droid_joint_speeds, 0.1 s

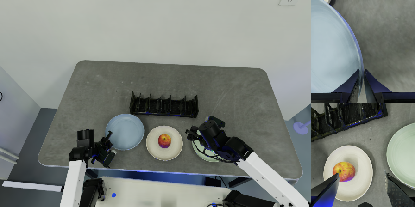R joints 46 66 69 -56 14 56, 243 -117 224, 55 24 -80, -15 -91 -38, 59. L joints 11 45 35 -52 22 129, 204 274 110, 49 -29 -83, -68 48 -56, 6. Camera -92 44 959, 55 4 -84, 9 -100 1

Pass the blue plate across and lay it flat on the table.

[0.00, 0.00, 0.00, 0.00, 0.00, 0.00, 0.31, 0.41, 0.25, -0.48, 0.45, -0.07, 0.27, 1.00]
